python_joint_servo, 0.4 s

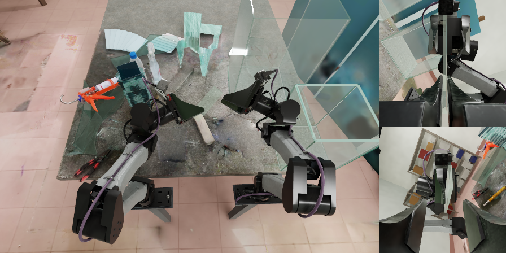R joints -6 66 27 69 -66 96, 250 -84 321, 45 87 20, 40 0 -91, 53. L joints -16 57 27 42 50 -77, 223 8 303, 40 -91 13, -39 -4 92, 5. Camera -169 43 868, 50 0 -87, -4 -100 -2
right.servo_j([-0.101, 1.144, 0.464, 1.196, -1.147, 1.682])
right.gripper.move(0.053)
left.servo_j([-0.274, 0.995, 0.469, 0.734, 0.864, -1.343])
left.gripper.move(0.005)

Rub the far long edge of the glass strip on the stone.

right.servo_j([-0.094, 0.941, 0.465, 0.670, -1.071, 1.625])
right.gripper.move(0.054)
left.servo_j([-0.280, 1.075, 0.506, 0.532, 0.923, -0.805])
left.gripper.move(0.000)
